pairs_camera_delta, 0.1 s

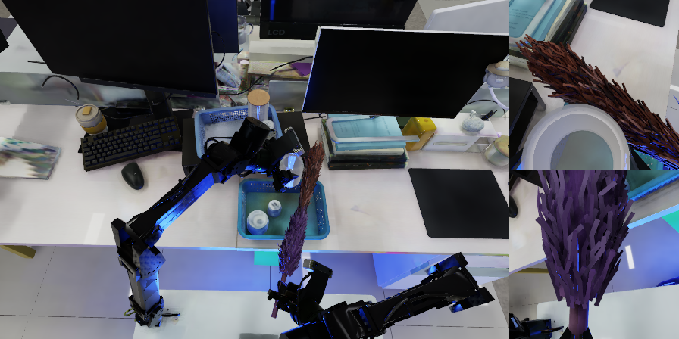R 63 273 708, -42 -20 89, 76 46 46, 3. L 94 -8 811, 74 13 66, 31 81 -50, 64. Camera 953, 2 -52 -85

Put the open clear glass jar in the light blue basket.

R: position x=+12 y=+2 z=+31 rotation rx=-1.8 ry=-0.4 rz=+1.4 grip=-3 | L: position x=-34 y=-26 z=+5 rotation rx=+0.4 ry=-4.2 rz=-6.3 grip=-41
